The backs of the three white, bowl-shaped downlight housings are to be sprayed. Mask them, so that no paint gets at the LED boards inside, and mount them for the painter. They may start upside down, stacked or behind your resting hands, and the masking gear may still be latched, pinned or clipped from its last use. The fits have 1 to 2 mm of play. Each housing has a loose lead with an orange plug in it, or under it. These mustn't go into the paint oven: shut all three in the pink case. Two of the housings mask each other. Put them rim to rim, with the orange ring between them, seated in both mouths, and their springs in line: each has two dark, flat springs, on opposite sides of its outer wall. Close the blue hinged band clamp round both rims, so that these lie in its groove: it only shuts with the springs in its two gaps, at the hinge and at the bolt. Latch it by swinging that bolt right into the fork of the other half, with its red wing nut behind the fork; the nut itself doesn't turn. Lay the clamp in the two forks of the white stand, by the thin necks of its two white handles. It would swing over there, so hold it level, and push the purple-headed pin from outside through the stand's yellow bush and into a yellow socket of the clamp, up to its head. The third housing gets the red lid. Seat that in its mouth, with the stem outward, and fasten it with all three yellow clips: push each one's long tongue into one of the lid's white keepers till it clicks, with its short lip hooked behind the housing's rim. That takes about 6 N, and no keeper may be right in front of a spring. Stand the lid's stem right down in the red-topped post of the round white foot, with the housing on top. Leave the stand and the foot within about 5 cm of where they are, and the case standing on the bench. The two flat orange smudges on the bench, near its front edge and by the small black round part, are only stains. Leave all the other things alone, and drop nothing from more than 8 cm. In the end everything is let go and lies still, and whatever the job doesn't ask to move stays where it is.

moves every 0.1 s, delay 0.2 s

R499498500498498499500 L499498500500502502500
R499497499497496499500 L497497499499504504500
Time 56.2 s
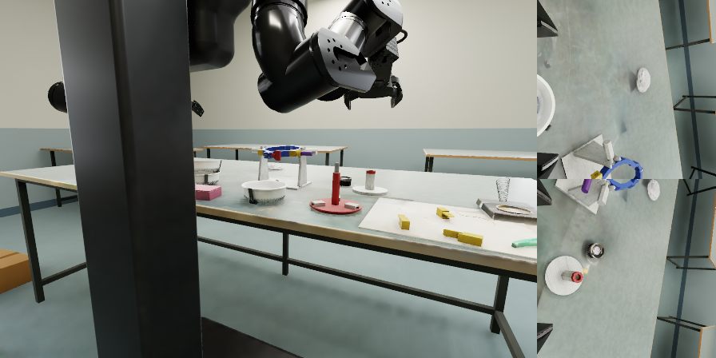C510 R573486452520557579597497477108e512480354 L430487530557558558571500430107e383482427

R498491499494492496500 L494493499499509508500
R497489498490489495500 L492489499499512511500
R497486498488486494500e559479488 L490487500498513512500
R497485498488485493500 L490487499498514513500
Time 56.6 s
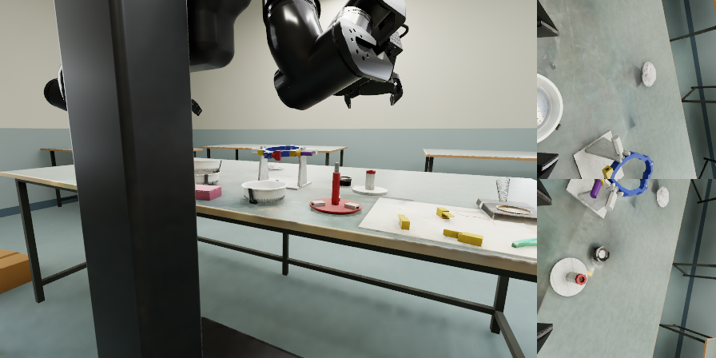C510 R572483451514564576599493487108e521477352 L428485529557565550563505422107e375478434

R497485498489486493500 L489487500498515513500
R496485498488486494500 L489488499498515513500
R496485498488485494500 L487488500498514514500
R498485498488485493500 L488488499498514514500
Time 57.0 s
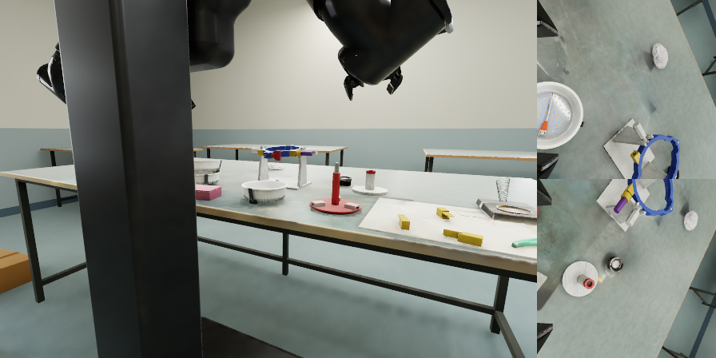C510 R570478449505575566598485510108e543466349 L424480528554576536543512411107e360468448

R498487497488486494500 L488488499498514514500
R498486497488486494500 L488489498498514513500
R498486497488486493500 L488489498498514513500
R498486497488486493500 L487489499497514514500
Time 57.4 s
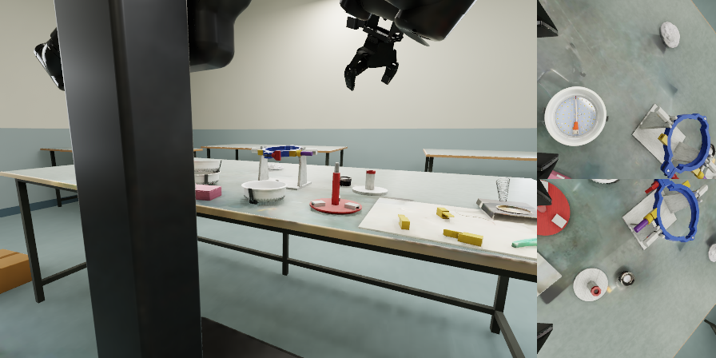C510 R568473448498585552592482533108e561450350 L420475527544587523521515403107e349453459

R498486497488486494500 L487489499497515514500
R499485498488486494500 L488489499498514513500
R499485498489486493500 L488489499498514513500
R499485497489486493500 L488488499497514514500e492461514
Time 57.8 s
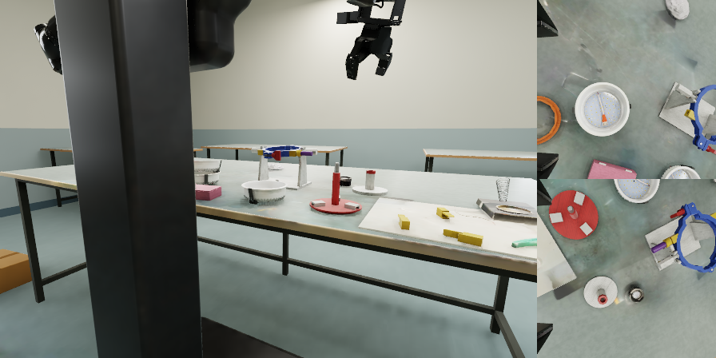C510 R567467446496594534580483557108e573431355 L415470526529595511494513401107e344437467

R499485497488487494500 L487488499497514514500e494461513
R500484498488487493500 L487488499498514514500
R500483498489487493500 L488490499498514512500
R499483499489486493500 L489489500498513512500
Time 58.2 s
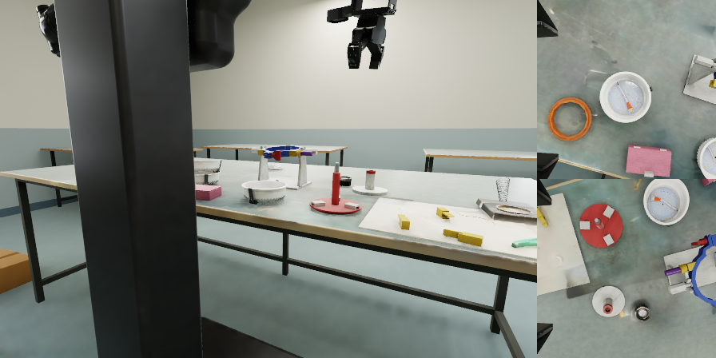C510 R565462444499599516566489574108e578420360 L410465525512599503472506404107e342426472

R499489501493490496500 L492492500498509509500e501482507
R499493502496494498500 L495494500499506506500e500485505
R500496500498498499500 L497498500500503503500
R502497500
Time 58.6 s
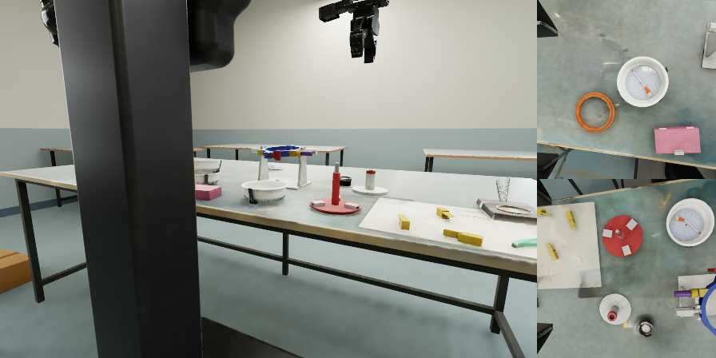C510 R565458444502600506556493583108e580418365 L407462525501600500460500408107e342421474

hold
hold
hold
R494505501500499501488 L505505501501502500460
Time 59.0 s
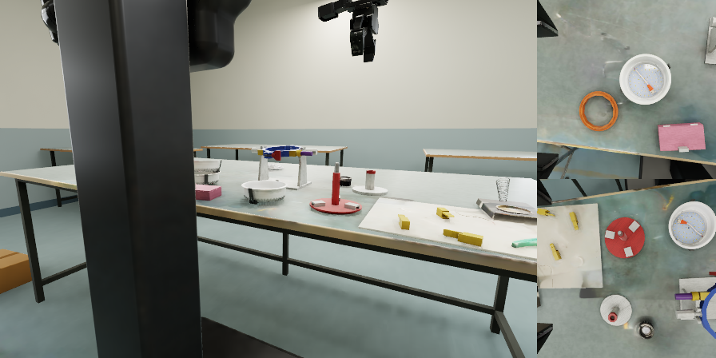C510 R565458444503600506556493583108e580417365 L407462525500600500460500408107e342419474

R488510503501499502488 L509510502502505501460
R478519503501498504490 L515517500503508502460
R472523503501498505500 L520522499504510503464
R471524503501497506500e501505508 L520524498503511503477
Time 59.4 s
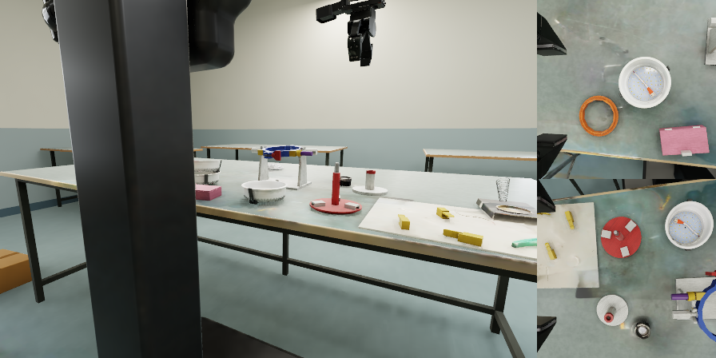C510 R560462446500600509555493583096e580418367 L412466527499600506453505412063e344417477

R471525503501497506500e501505508 L518525496503511503487
R472522503501498505500 L518525495504510503500
R470524504502497505500 L519526493504511503500
R479517501501498504500 L512518495502508502500
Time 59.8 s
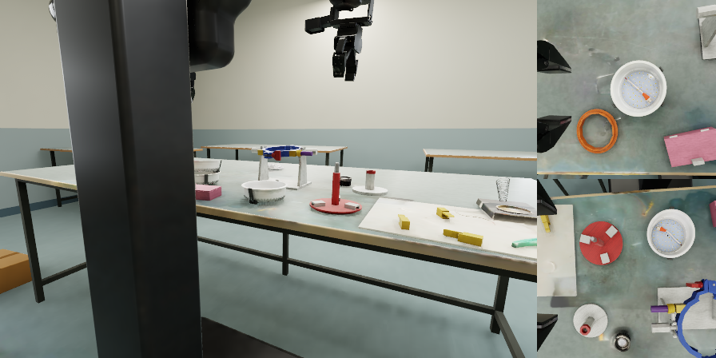C510 R548472448492599511553494585096e580423370 L420475526497599513440509420045e347413482

R479517500500498505500 L510518492502507502500
R475520504501498505500 L513521491505509502500
R469525503501497506500 L515526487504511503500
R478517501501498504500 L509519490502507503500
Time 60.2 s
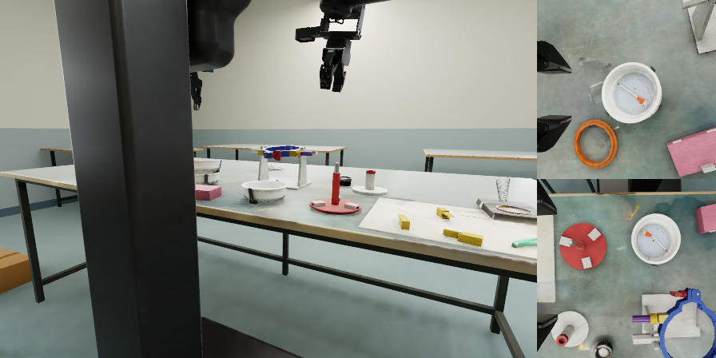C510 R539479450486598513551496586096e579429373 L426483524497598519430512429045e351410487

R478517500500498504500 L508518488502507503500
R475520503501498505500 L511521486504510502500
R469525503501497506500 L511526481504511503500
R479518501500498504500 L506519485502507503500
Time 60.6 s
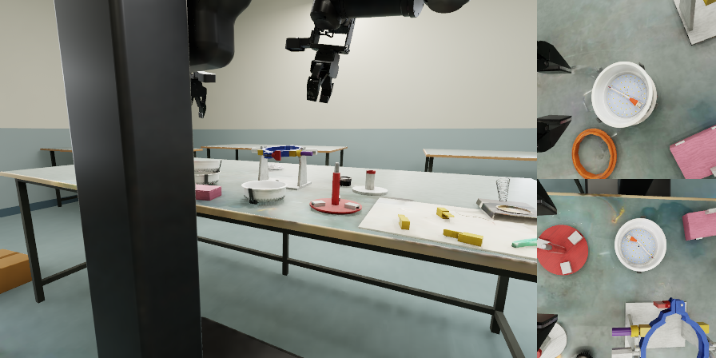C510 R530487451480597515548497587096e577436376 L430491520497597526422514439045e356407492

R479518501500498504500 L505518483502508503500
R476521504502499505500 L507520482504510502500e517505514
R470525502501498507500 L507525475503511503500
R480517500500498505500 L504518482501507502500
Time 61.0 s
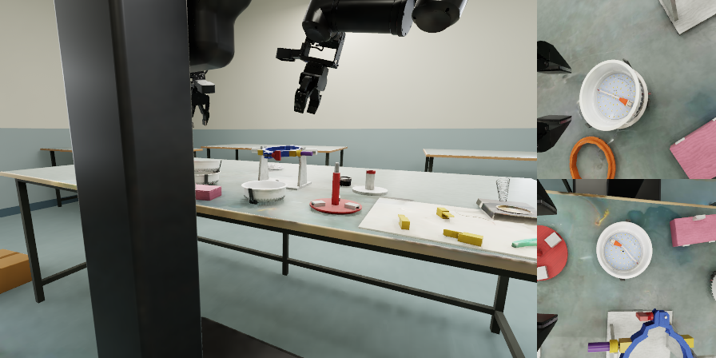C510 R521494453473595516546498589096e574444377 L434498514498595532415515450045e363407498

R480517501501499504500 L503517481502507503500
R475521504502499504500 L504519480505509503500
R469526502500497506500 L503524471503511504500
R480517500500498504500 L500517479501507503500e521514510
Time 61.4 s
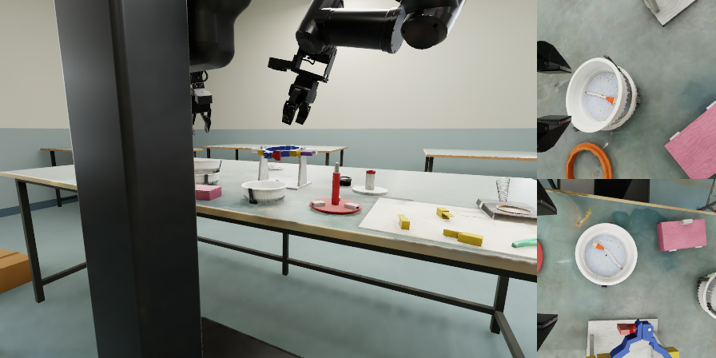C510 R513501454468593518545498589096e570450378 L436503508499593538410515460045e372410503

R480517500500499504500 L500516479502508502500e523517509
R475521503502498505500 L500519477504509503500
R469525502501497506500 L499523471503511504500
R480518500500499504500 L498516479502507503500e530521505
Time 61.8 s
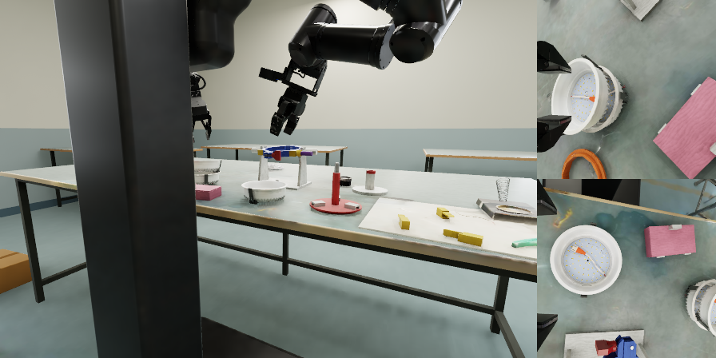C510 R503509456461590519542499591096e565457378 L438510499502590544405515474045e387417509

R480517501500499504500 L496515480502507503500
R476521503501498505500 L496518477504509504500
R470525502501498506500 L496521471504511505500
R480518500500499504500 L494518480503507504500e499535490
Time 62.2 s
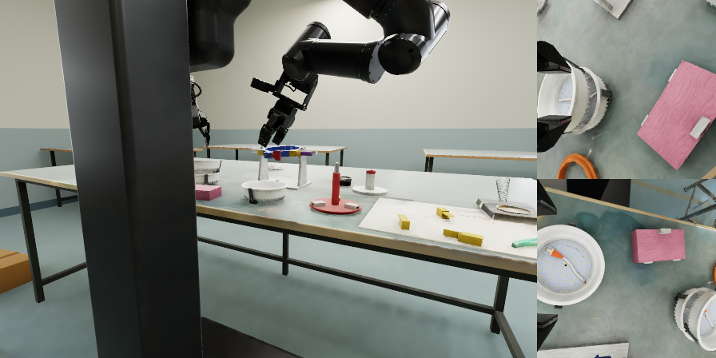C510 R494517458455587520540500592096e561463378 L439515490506588548402514487045e398428509

R480517500500498504500 L495518479503507503500e491533488
R476521504502498504500 L498516477505508502500
R470525502501498505500 L497519473505510503500
R480517500500499504500 L499513481503507502500e473524483
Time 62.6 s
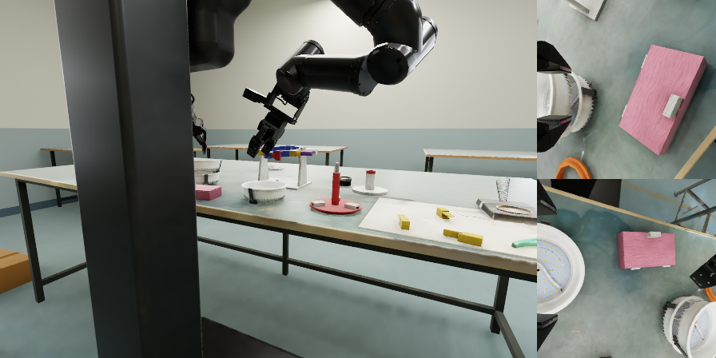C510 R485525459449584521537500593096e556467378 L438522481509585553401511501045e396441505

R481517501500499504500 L497512481502505502500
R476521503501498505500 L499513477504508502500
R469525501501498506500e478515500 L496517472505510503500e473527473
R480517500501499503500e484511498 L495512481503506502500
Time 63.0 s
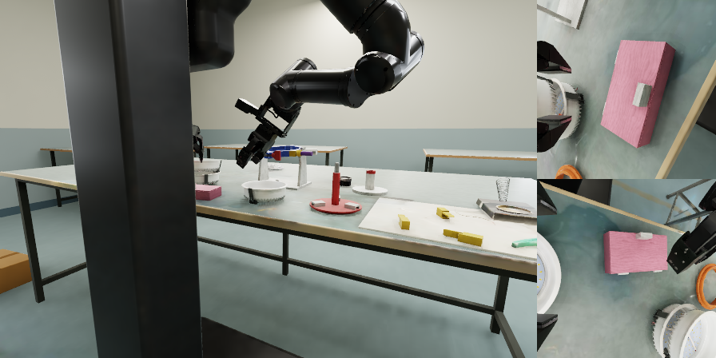C510 R476532461444580521535500594096e550472379 L438527472514581556401507514045e389451498

R482515500500499503500 L496510482502505502500
R482515502501499503500 L499509483503506502500
R481516500500499504500 L498510482502506502500e487513483
R485513500500498503500 L498508486502504501500e485510484
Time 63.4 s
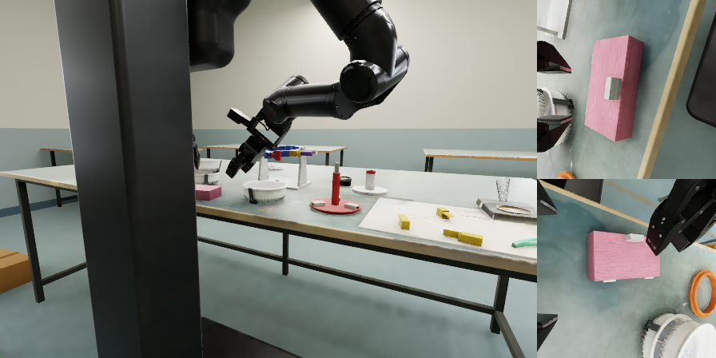C510 R468538462440577521534500594096e545475380 L437530465517579558403504523045e383457491

R489510501 L497506489502503501500
R491507501501499502500 L498505491501503501500
R492505501 L499504493501502501500e487504489
R494506500 L499503494501502501500e483503486
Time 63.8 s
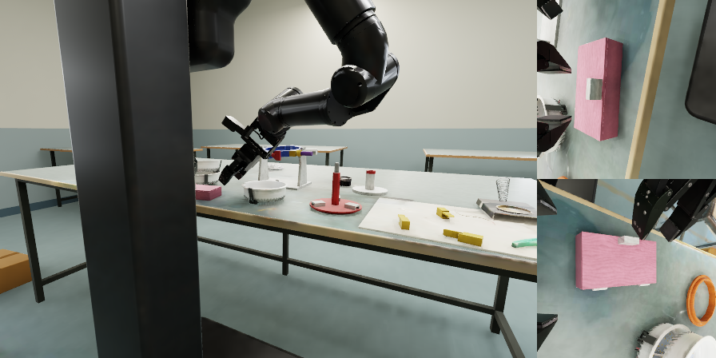C510 R464542463437575521532500595096e542477381 L437532461519578559404503527045e380460487

R493504500 L497503495
R495504500 L499502495500501500500
R495504499500500501500 L499502496501502501500
R495504499 L500502496e485501488
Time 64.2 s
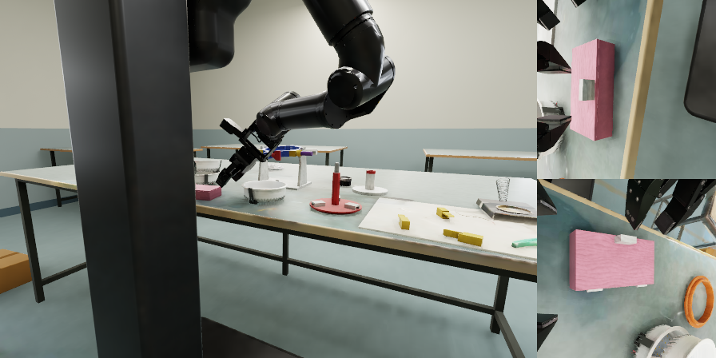C510 R463543463437575521532500595096e541478381 L436533459520578560404502529045e376462483

R495504499500499502500 L499503496501502500500e482501485
R496502500 L497502497
L499501499
hold
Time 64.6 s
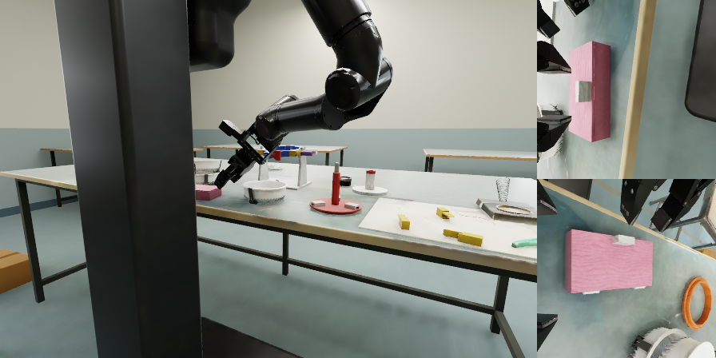C510 R461545463436574521531501595096e540478381 L436534458521577560405501532045e372462480

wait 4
R498502500 L500502502
R497504500 L501504503
R493509500 L503509506
R492511501500501499500 L504511508e495502494
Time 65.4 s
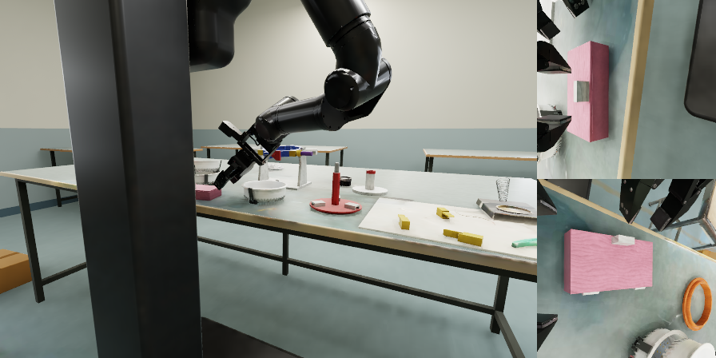C510 R460545463435573521531501595096e539478382 L436535458521577560405501532045e372462479

R493509500 L504508507e493501492
R494508499 L500508505
R495508500 L501508503
R495507500 L502506503
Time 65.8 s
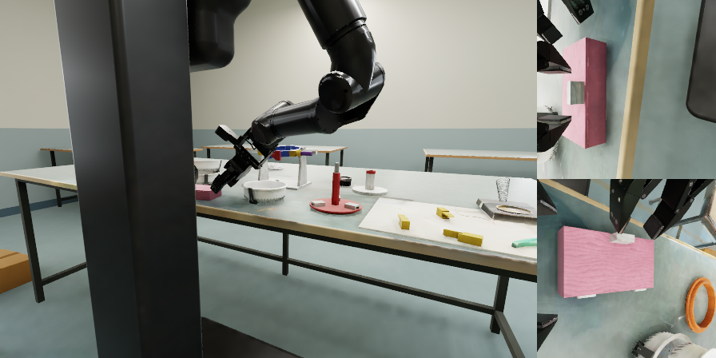C510 R458549464436574521532501595096e536480383 L438539461521577560405501532045e371462478

R496506500 L503505502
R496505500 L502505502e496502494
R497504499 L502503502e494501493
R497504499 L499504502
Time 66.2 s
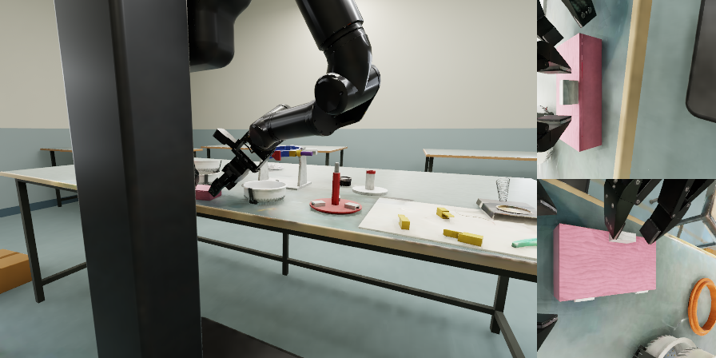C510 R456551464436574521532501595096e535480384 L439541462522577560405501532045e371463478

R497505499 L500504502
R497504500 L500504501
R499502499500500500460 L501502500500500501478
R500501499500500500460 L501501499500500501478
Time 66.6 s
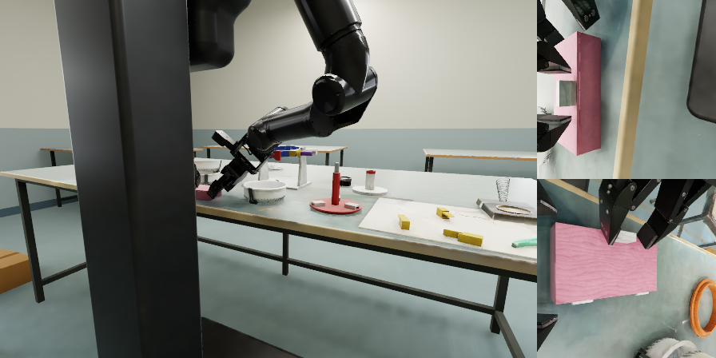C510 R455552464436574521532501595092e534480384 L438542463521577560405500532042e370463477

R500501499500500500460 L501500499500500500485
R500501499500500499460
R500501499500500499460
R500501499500500500460
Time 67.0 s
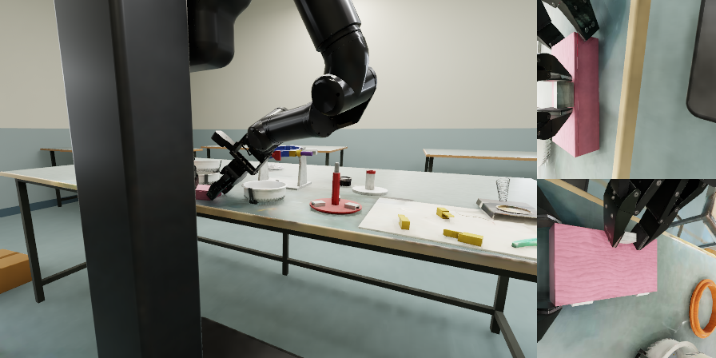C510 R455553464436574521532501595078e534481384 L439542463521577560405500532028e370463477

L500500500500500500506
hold
hold
hold
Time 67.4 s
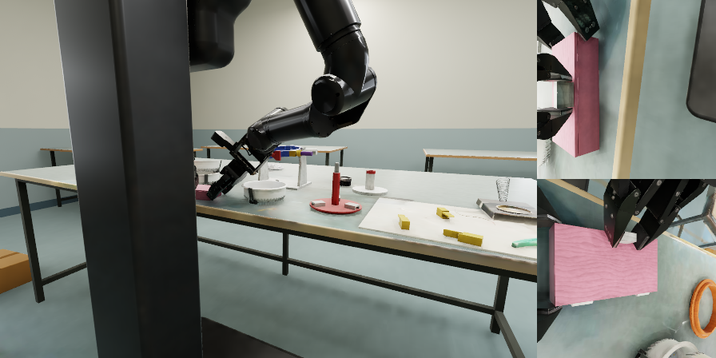C510 R455553464436574521532500595078e534481384 L439542463521577560405500532028e370463477

L500498501498500501500
L500496501495500502500
L501492503489500503500
L502488505485500504500
L503485508484500505500
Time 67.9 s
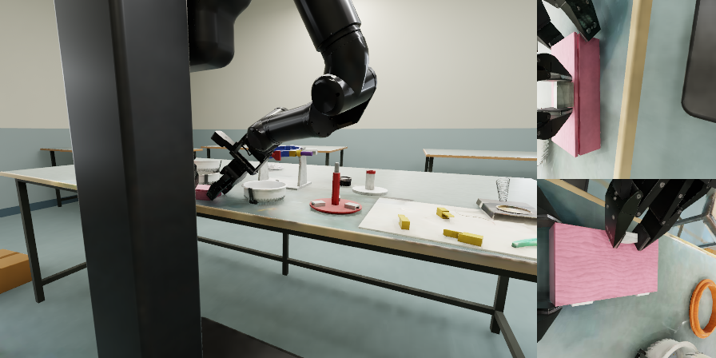C510 R455553464436573521532501595078e534481384 L439541463517584551405500532028e369458481

L504484510483500505500
L505484512483500505500
L506484514484500505500
L507486516484500505500
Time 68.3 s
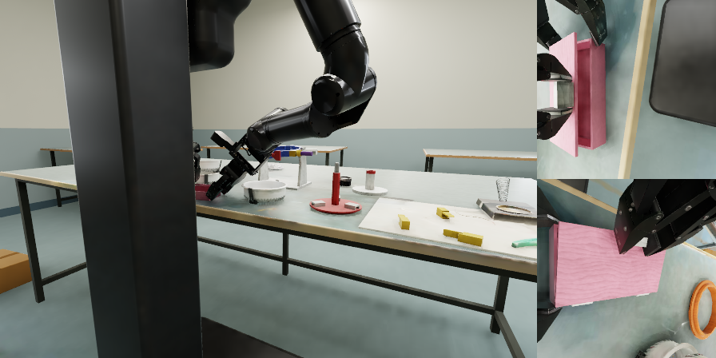C510 R454553464435573521532501595078e534481384 L439537465510595529405500532028e367450487

L507487518484500505500
L508488520484500504500
L508489521485500504500
L508491522485499505500
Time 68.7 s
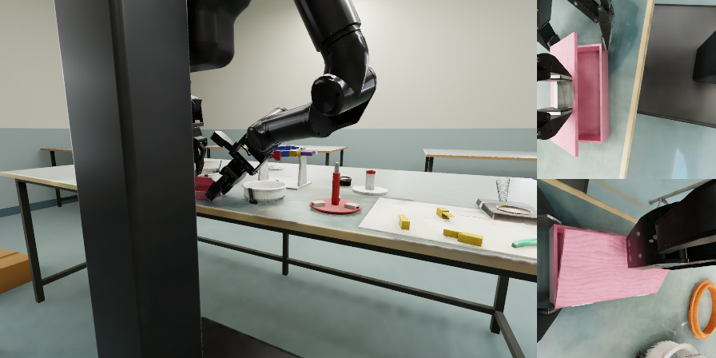C510 R455553464436573521532501595078e534481384 L440533468500600499405500533028e368440494

L508493522485499505500
L508496523484500505500
L508497524484500505500
L509499524485499505500
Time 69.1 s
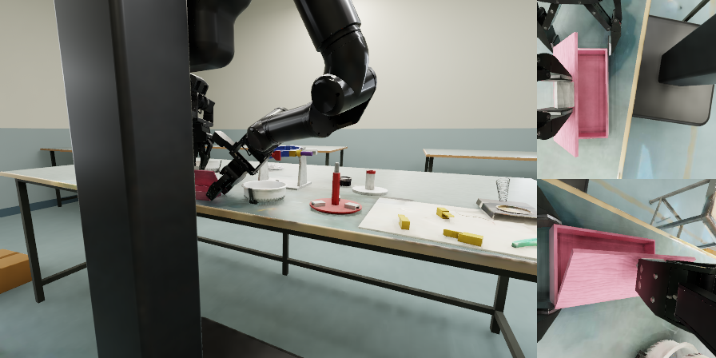C510 R455553464436574521532501595078e534481384 L442530473492597476406500533028e373437499

L508501524485499506500e533500515
L508504522486499505500e536503513
L507505521488499505500
L504504513492499503500
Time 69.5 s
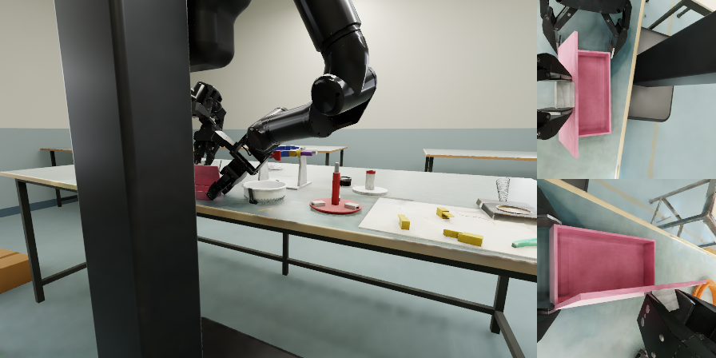C510 R455553464436574521532501595078e534481384 L445530481484586451405500532028e385438503

L503505510497500501500
L503504507498500501500
L503504507
L502504505
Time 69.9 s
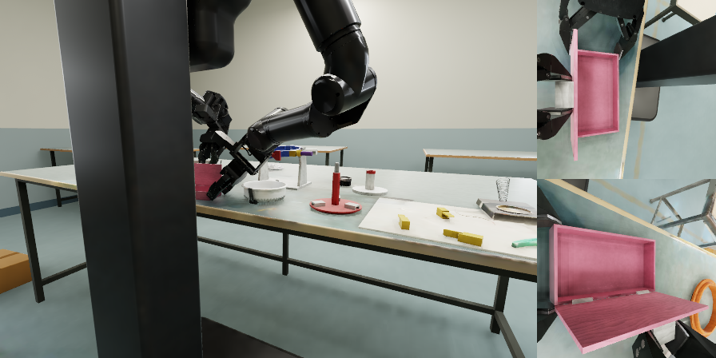C510 R455553464436574521532500595078e534481384 L446531485482583447405500532028e392440505

L502503504498500500500
L501502503
L501503503
L501503503
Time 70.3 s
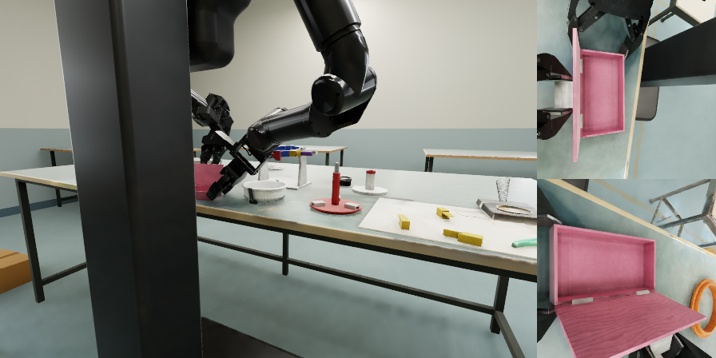C510 R455553464436574521532500595078e534481384 L447532487482582445405501532028e395441505

L501503503
L501502502
hold
hold
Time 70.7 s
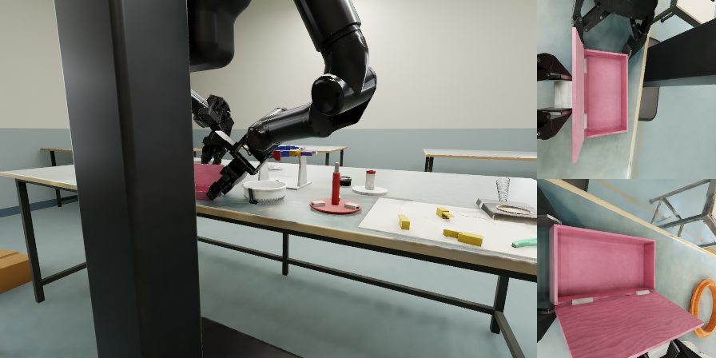C510 R455553464436574521532500595078e534481384 L447533488482582445405500532028e396441505

hold
hold
R500500500500500500515 L500500499500500500514
R500500500500500500515 L500500499500500500513
R500500500500500500513 L500500499500500500509
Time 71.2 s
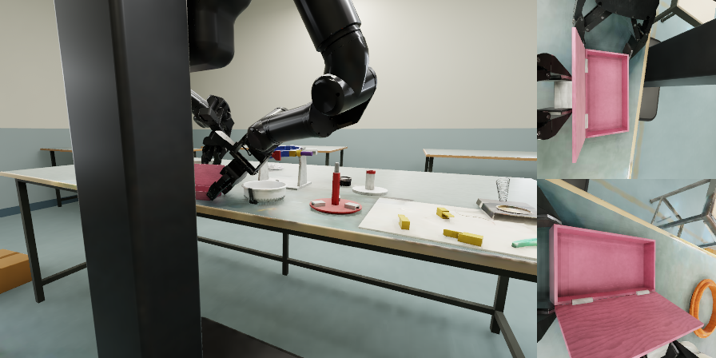C510 R455553464436574521532500595078e534481384 L447533488482582445405500532030e396441505

R498497502500500501505
R498497502
R498497502
R499497502
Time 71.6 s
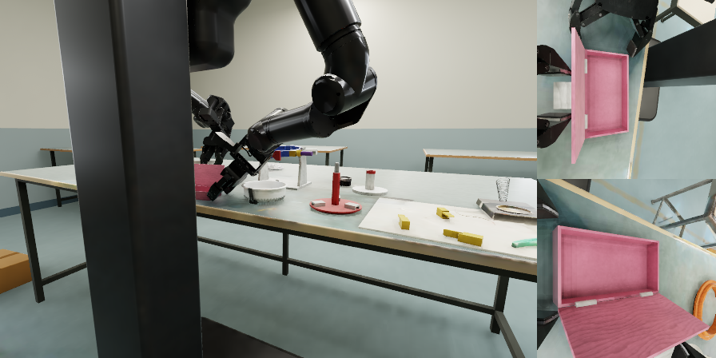C510 R455553463436574521532501595091e535480384 L447533488482582445405500532039e396441505

R502493501 L501496504
R506489500 L502491507
R512477498500502499500 L502483514503498500500
R515467497499505497500 L500478520506496500500
R513462497497508496460 L496480521509493499485
R512462497496510494460 L493484520512491498485
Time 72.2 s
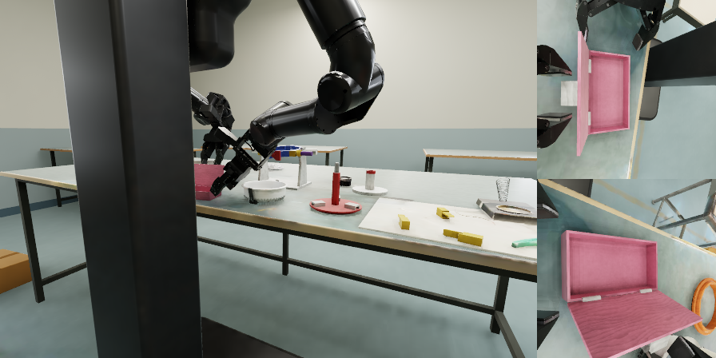C510 R460546462439576522535501594091e537479382 L447528492483584448404499529039e393438506

R507471499498508496460 L494490513509493499489
R514479496497508496460 L495491512509493499500
R526485492495510494472 L493494515511492498500
R524486494497509495484 L492494514509493498500
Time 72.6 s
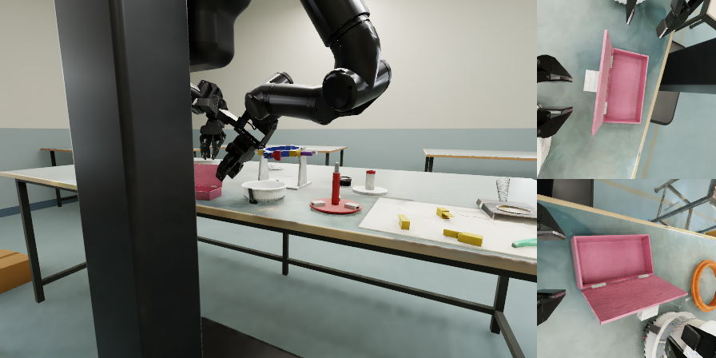C510 R468535460450583524549504587035e539478379 L444524500490591461401496516025e382432505

R525491493497509495495 L493496513509493499500
R530494491496510494500 L492498516511492499500
R529495493496509494500 L492498514510492499500
R528498493496510494500 L493500513510492499500
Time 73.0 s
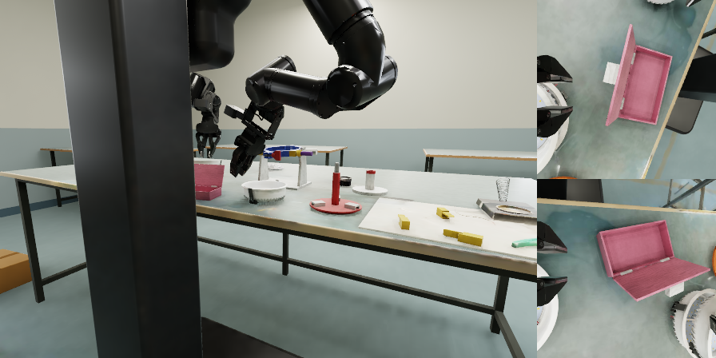C510 R478533456460588525560504580025e540478377 L441523505494596472400496506025e374429502

R530502492496510494500e498500491 L493502514510492498500
R529503492496509494500 L492503512509493499500
R522506492496508495500 L492505510508494500500
R517506495498507496500 L495505507506495499500
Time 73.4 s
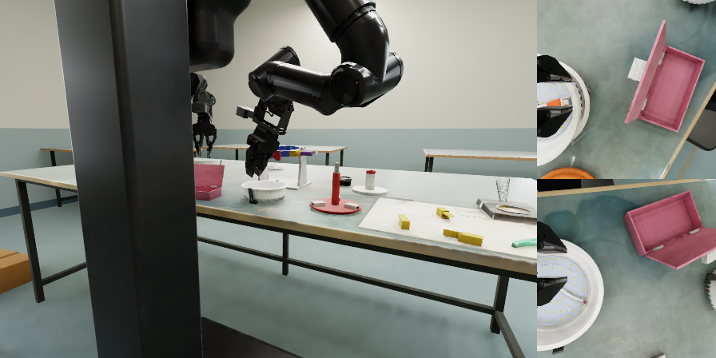C510 R491534452473593523571503570025e541477375 L437524512499599487400498493025e367427499

R514506496498506497500 L494505505505496499500
R511505496498505498500 L495504504504497500500
R508504498498504498500 L496504502503497500500
R505504497498503499500 L497503502502497500500
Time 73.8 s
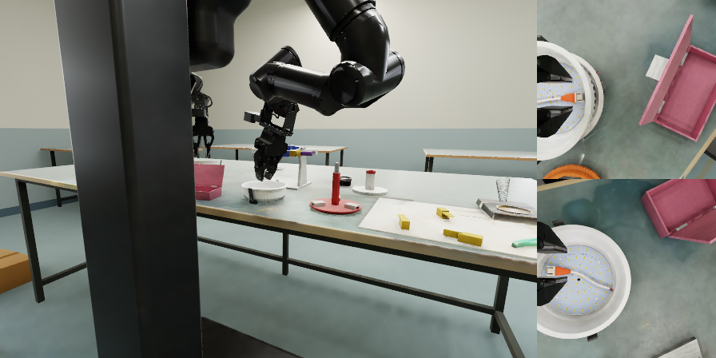C510 R498536451480595523577501564025e539478373 L436526515500600495401499487025e365427497

R500503497 L497502500
R502503499499501500500 L499502501501499500500
R503503500500502499500 L498502501502499500500
R503503500500502499500 L498502501502499500500
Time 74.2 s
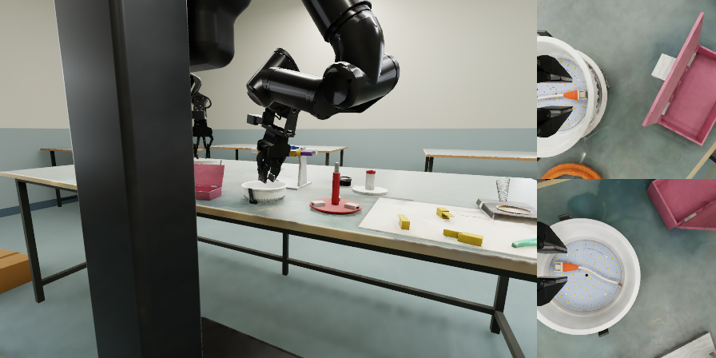C510 R499537450481596521578501562025e536479371 L435526516500600497401500484025e364427497

R501503499499502499500 L498502501502499500500
R502503500e490504498 L498503501502499500500
R499504498499502500500 L498502500
R500502499 L498501499
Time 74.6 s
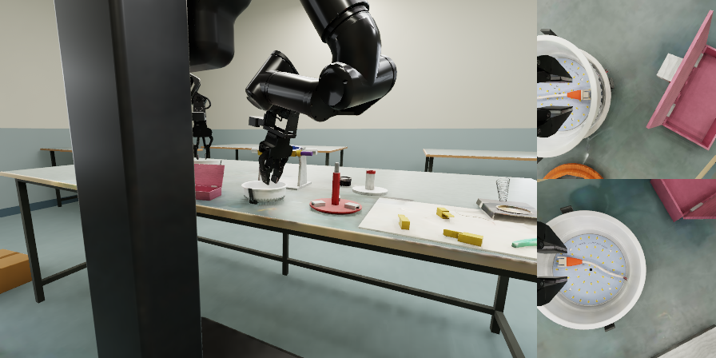C510 R500539450484596521579500561025e535479371 L435527516500600500401500483025e363427496

hold
hold
hold
hold
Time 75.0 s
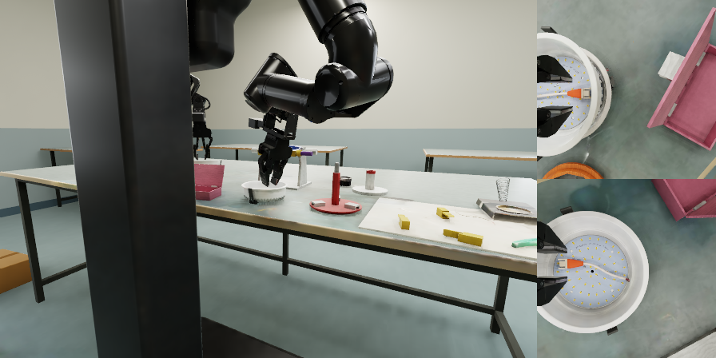C510 R500539450484596521580501559025e533480370 L434527516501600500402501483025e363427496

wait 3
R499502501 L500503500499499499500
R498505501 L501506500
R497512502500499500500 L499512500498499500500
R496515502 L500515499497500500500
R497512500e484504493 L500512499
R497510500e484504493 L500510500498500500500
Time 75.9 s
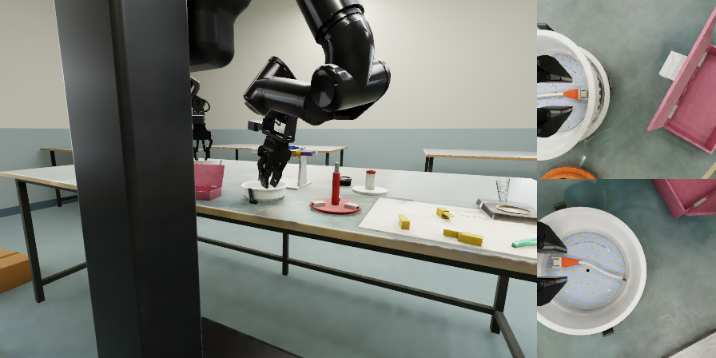C510 R499543451484596521580500560025e530481369 L434531516501600498402501482025e365428497

R497510499 L501510499497500500500
R498509500499499500500 L500509500
R498507501 L500507500
R498505502e487502495 L500506499499499500500
